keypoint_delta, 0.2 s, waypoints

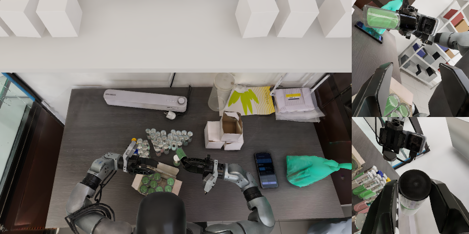R 46 823 192, -98 -1 18, 10 -86 50, 30. L -73 841 181, 98 -9 -16, -18 -68 -71, 51. Camera 1038, 1 91 42, 100 -1 0

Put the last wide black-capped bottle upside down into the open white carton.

R491493501500469497493519463 L494502499496474511501488507
